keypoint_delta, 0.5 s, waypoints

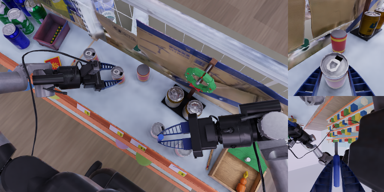R 53 624 59, -94 34 -7, 7 0 -100, 15. L -110 797 334, 92 34 20, 21 0 -98, 52. Camera 843, 0 96 29, 100 0 0

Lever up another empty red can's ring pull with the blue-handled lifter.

R500500500501500486499500515 L500482500498501507502501491
